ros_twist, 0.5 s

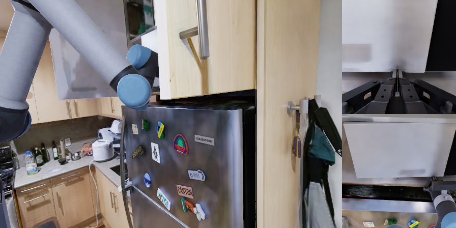R 688 -177 35, 97 3 -25, 3 -100 0, 1. Camera 102 -634 -3, 69 71 -13, 71 -70 -6

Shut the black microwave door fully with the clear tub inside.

twist: {linear: {x: 0.010, y: 0.000, z: -0.002}, angular: {x: 0.00, y: -0.02, z: 0.00}}
gripper: {position: 0.000}
